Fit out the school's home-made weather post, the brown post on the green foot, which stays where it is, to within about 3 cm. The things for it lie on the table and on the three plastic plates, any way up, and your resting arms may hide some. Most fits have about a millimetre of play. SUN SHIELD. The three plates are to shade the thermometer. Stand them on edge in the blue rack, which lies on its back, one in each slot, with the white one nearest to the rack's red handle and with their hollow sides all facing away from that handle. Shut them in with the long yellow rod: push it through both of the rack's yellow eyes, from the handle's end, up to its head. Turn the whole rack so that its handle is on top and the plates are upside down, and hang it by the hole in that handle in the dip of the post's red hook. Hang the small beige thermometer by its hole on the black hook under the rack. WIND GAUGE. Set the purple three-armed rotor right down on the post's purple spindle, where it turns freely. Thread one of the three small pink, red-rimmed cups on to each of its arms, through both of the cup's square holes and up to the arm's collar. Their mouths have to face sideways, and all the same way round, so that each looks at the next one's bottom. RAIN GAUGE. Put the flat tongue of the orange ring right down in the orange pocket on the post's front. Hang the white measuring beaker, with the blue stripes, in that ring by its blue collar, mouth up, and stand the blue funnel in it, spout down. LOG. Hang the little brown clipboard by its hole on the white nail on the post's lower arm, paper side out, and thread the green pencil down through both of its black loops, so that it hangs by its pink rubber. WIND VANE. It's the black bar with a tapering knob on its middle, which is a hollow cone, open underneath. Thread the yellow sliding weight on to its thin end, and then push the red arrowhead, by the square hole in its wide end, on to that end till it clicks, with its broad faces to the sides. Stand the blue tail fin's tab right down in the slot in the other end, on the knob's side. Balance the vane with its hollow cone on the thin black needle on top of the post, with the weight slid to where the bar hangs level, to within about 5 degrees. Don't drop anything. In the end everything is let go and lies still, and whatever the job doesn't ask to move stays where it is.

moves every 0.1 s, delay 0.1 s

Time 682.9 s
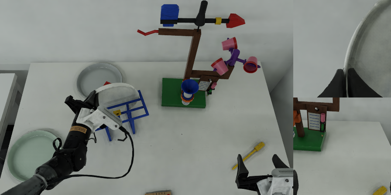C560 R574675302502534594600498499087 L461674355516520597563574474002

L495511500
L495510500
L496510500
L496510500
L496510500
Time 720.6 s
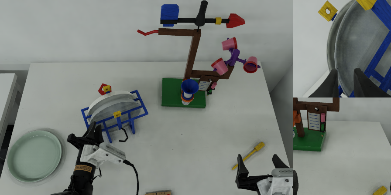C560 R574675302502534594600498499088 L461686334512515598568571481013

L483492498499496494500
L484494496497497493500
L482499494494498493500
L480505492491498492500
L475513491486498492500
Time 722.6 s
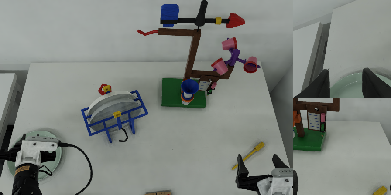C560 R574675302502534594600498499088 L410689325474544586591542507031

L486542482478494476500
L487540480480494474500
L490538480483496472500
L497532484488498469500
L503526490493499467500
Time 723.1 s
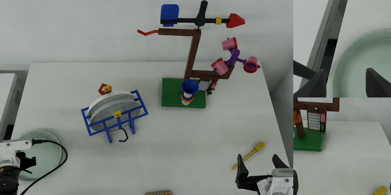C560 R574675302502534594600498499088 L391700316463565566593530522036

L507523492496500465500
L510521492498501464500
L522515500501504469500
L525512502504505469500
L526511504506504468500
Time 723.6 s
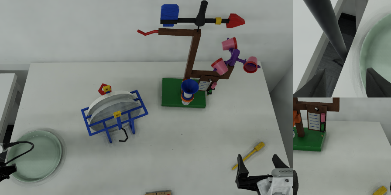C560 R574675302502534594600498499088 L379707307468578554592513536036

L527508506507505469500
L530506509509505469500
L532504511511505469500
L533503513512505469500
L535499516513507473500
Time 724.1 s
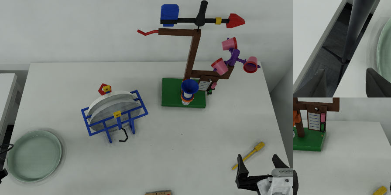C560 R574675302502534594600498499088 L374712302477583550589497546036

L537497519514507474500
L538496520515506473500
L538496520516505472500
L538493522517505473500
L538491524518505474500
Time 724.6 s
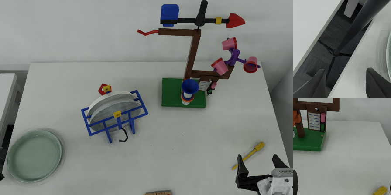C560 R574675302502534594600498499088 L374717298484586549585487551036

L537489525519504474500
L537486527519505477500
L537483528518507479500
L538482529518508481500
L538482529518508481500
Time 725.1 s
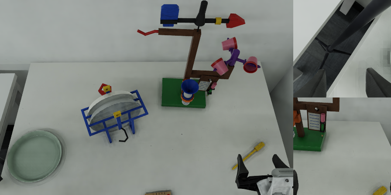C560 R574675302502534594600498499088 L373719297488586550581480555036

L538482529518509482500
L539482529518509482500
L538482528516509483500
L536484525514510484500
L534486522512510486500
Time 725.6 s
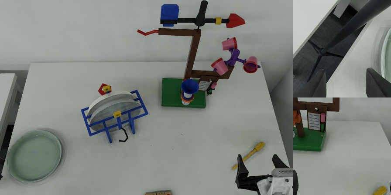C560 R574675302502534594600498499088 L375718299491584554580474554036

L532488519511509487500
L530490516510509488500
L527491514508508490500
L524492511507507491500
L520493509506506492500
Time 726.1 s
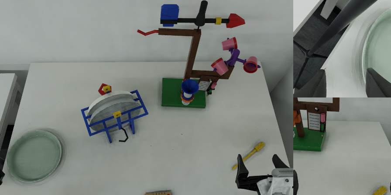C560 R574675302502534594600498499088 L378716302498581559580466550036

L516495507505505494500
L512496505503504496500
L508498503502502497500
L505499502
L503499501
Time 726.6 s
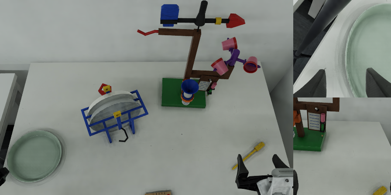C560 R574675302502534594600498499088 L382715304504578562580460545036

L502500500
hold
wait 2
L504510505498501500493
L507518509497501499493
L505518508
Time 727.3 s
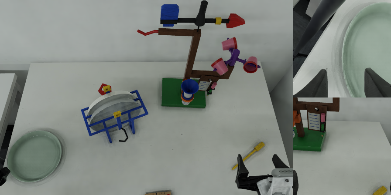C560 R574675302502534594600498499088 L384715305506578562580459545031

L501516509498500501492
L499514510499501502492
L498514510
L498510506
L499508505
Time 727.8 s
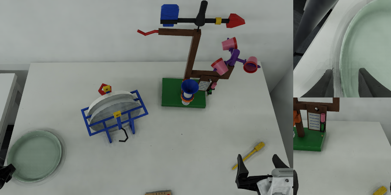C560 R574675302502534594600498499088 L385721309507579561579459545022

L499508505
L500508506
L500508506
L500506504
L498502503500501501500
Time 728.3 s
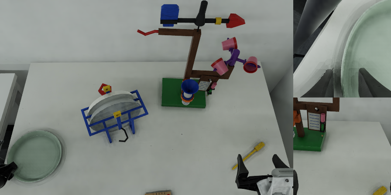C560 R574675302502534594600498499088 L385724311506579560579459545022

L497499502501501501500
L497498501
L497498502
L498497502
L498497502
L498497502
L498497502
L499498502
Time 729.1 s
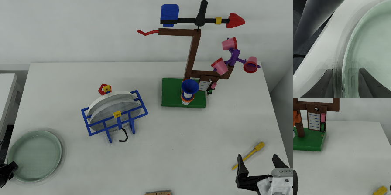C560 R574675302502534594600498499088 L384725312506579561579459545022

hold
hold
hold
L499499500500500501478
L499499500500500501479
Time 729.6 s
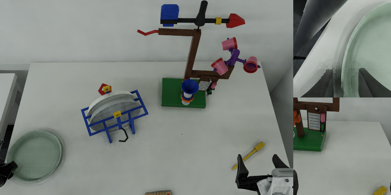C560 R574675302502534594600498499088 L384724312506579561580459544015

L499499500500500501492
hold
hold
hold
L498484499
L497470499502499501499
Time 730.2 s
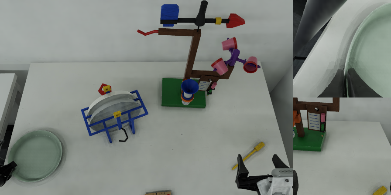C560 R574675302502534594600498499088 L384724312506579561580460544002

L506464498502501501499
L516467498502503502499
L521471498501507506499
L522473497501509509499
L521475500500513512499
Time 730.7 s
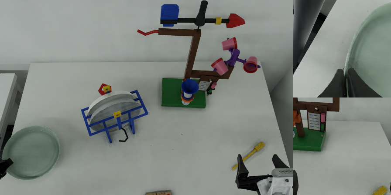C560 R574675302502534594600498499088 L386710312502577564586466538002

L518475503500515513499
L516479504498516513499
L514480505498516513499
L512482505497516513499
L511483506497516513499
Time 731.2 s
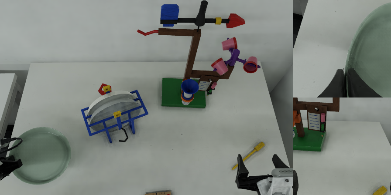C560 R574675302502534594600498499088 L395700312504578562597483514002

L510483506497515513499
L509484507498515514499
L507484507498514514499
L506484508499514514499
L505483509499514515499
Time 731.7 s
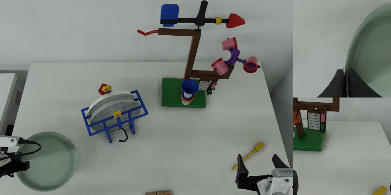C560 R574675302502534594600498499088 L403693313507582557599501486002

L504483510500514515499
L504483510500514515499
L503483511501514516499
L503482512501514516499
L503481513502514517499
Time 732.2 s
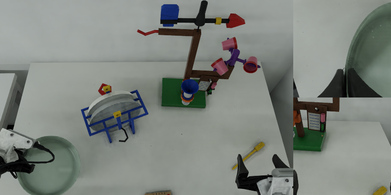C560 R574675302502534594600498499088 L410687313508585551590516460002

L504480514503514517499
L504479515504514517499
L505477516505514516499
L505476517506514516499
L507474518507514517499
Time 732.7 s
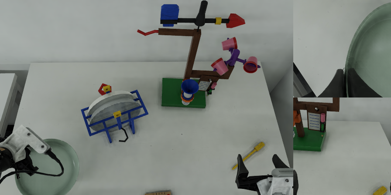C560 R574675302502534594600498499088 L416681314504587548572531437002

L508472518507514517499
L509470519508514517499
L510468521509514516499
L513466522511515516499
L515464523513515516499
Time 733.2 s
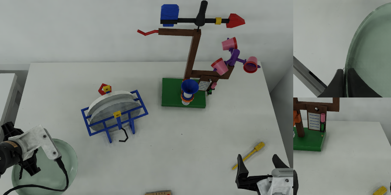C560 R574675302502534594600498499088 L423672314500587549546543422002

L518464526514515516499
L520464528514515516499
L522463529515515515499
L524462530516515515499
L527461532518515514499
